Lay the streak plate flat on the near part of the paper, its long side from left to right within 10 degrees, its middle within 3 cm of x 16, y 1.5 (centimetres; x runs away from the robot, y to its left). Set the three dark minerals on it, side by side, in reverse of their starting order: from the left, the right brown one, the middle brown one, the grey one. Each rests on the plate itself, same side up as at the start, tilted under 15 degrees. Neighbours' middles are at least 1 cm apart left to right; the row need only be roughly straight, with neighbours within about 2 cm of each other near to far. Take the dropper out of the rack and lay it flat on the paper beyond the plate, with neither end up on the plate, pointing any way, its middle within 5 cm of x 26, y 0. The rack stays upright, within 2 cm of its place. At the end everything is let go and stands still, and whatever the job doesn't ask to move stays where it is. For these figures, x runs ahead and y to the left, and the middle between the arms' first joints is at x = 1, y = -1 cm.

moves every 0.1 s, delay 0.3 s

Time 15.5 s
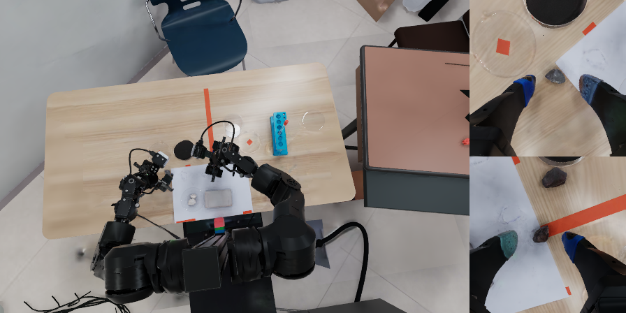C576 R481751308467594507521500598051e540684272 L441748298526588540583501444051e425685226

R499508501
R499508501
R499505500
R499502500
hold
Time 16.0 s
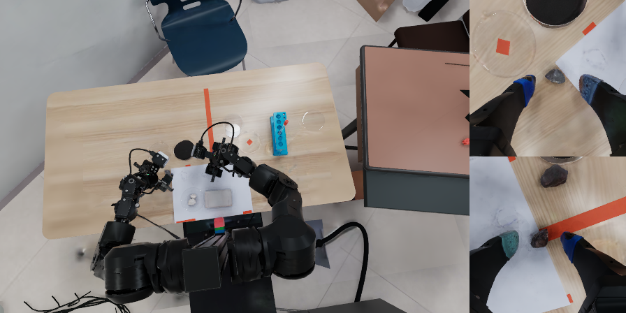C576 R481754309467594507522500598051e539684272 L441748298526588540583501444051e425685226

hold
hold
hold
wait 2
R500500500500499500460
R500500500500499500460
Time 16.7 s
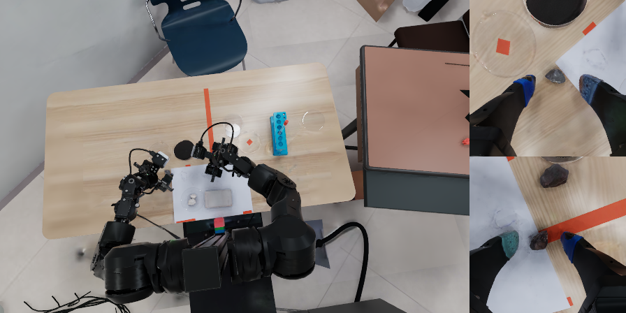C576 R481754309467594507521500598051e538684272 L441748298526588540583501444051e425685226

R500500500500500500462
R500501500500500500480
R500500499500500500481
R500500499500500500481
hold
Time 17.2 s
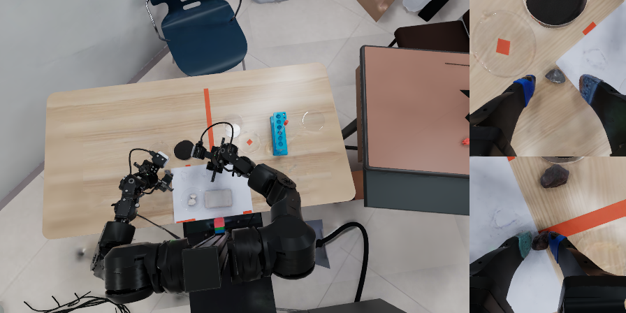C576 R481754309467594507520500598020e538684273 L441748298526588540583501444051e425685226

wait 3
R500494500
R500488500
R499484489500499501490
R498483479500498501490
R496489466499496501490
R494494463499495501490
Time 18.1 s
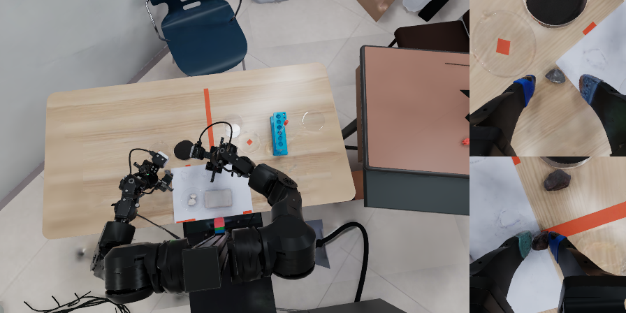C576 R481750307467594507519499598020e540684271 L441748298526588540583501444051e425685226

R496498462499495500490
R497499461500495500490
R497499462500495500490
R497500465499495500490
R498500476499496500490
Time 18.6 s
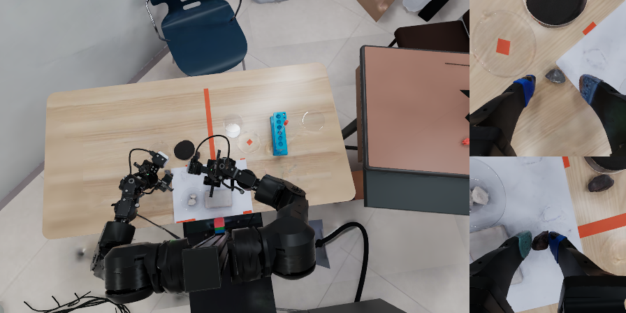C576 R479747289466594504511500599020e546687265 L441748298526588540583501444051e425685226

R500501481
R501502484500498500490
R500503482e501505486
R500502486500498500490e500505486
R499501488
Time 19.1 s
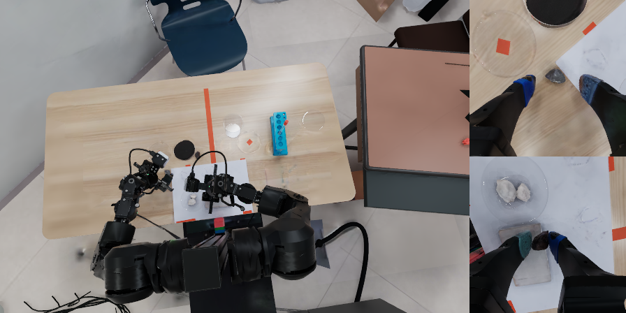C576 R478747278466594502505500600020e548688261 L441748298526588540583501444051e425685226

R498499494
R499503497
R500506498
R500508498
R500508498
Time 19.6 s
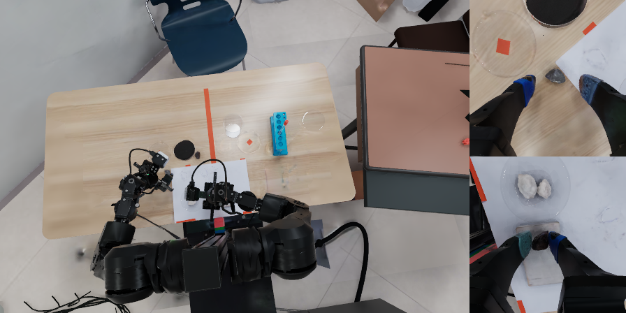C576 R478749273466594501503500600020e548690257 L441748298526588540583501444051e425685226

R499505498
R500502499
hold
hold
hold
